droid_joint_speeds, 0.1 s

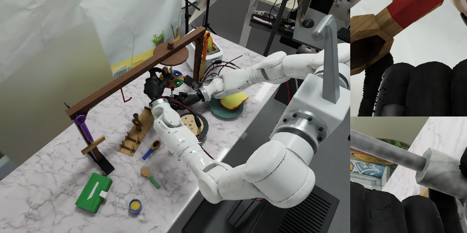R joints -45 -63 3 -42 -138 42 -23, 577 -103 50, 87 11 -48, 5 -99 -13, 20, tips 22 -138 206, 32 -151 190, 12 -122 113, 25 -126 115, 25 -115 98. L joints 68 -90 -71 -69 23 -18 -3, 578 -55 273, -1 -98 19, 100 -1 -3, 28, tips -14 146 191, -3 174 194, -8 130 109, -4 126 98, 9 126 85. Camera 41 551 1052, 36 -46 -81, -79 -61 0

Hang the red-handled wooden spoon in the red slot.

[0.00, 0.00, 0.00, 0.00, 0.00, 0.00, 0.00, 1.00, 0.000, 0.000, 0.000, 0.000, 0.000, 0.000, 0.000, 0.000, 0.000, 0.000, 0.000, 0.000, 0.000, 0.000, 0.000, -0.01, -0.01, 0.01, 0.09, 0.01, -0.07, 0.04, 1.00, 0.000, 0.000, 0.000, 0.000, 0.000, 0.000, 0.000, 0.000, 0.000, 0.000, 0.000, 0.000, 0.000, 0.000, 0.000]
